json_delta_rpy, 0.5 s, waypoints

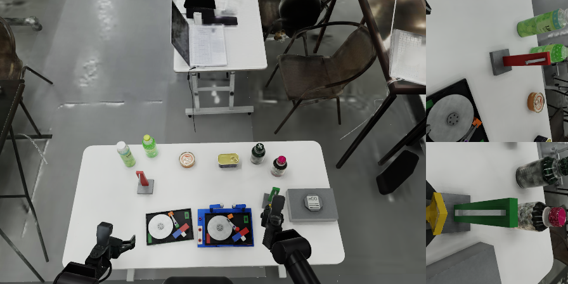R 509 -283 93, 69 -15 -71, -21 -98 0, 16. L 381 321 154, 72 -17 -67, -23 -97 0, 105. Camera 70 -49 1437, 49 2 -87, 3 -100 0

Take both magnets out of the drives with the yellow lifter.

{"right": {"position": {"x": -71.2, "y": 181.7, "z": 29.9}, "rotation": {"roll": 0.5, "pitch": 0.2, "yaw": 27.1}, "grip": 0.00}, "left": {"position": {"x": 0.0, "y": 0.2, "z": 0.0}}}
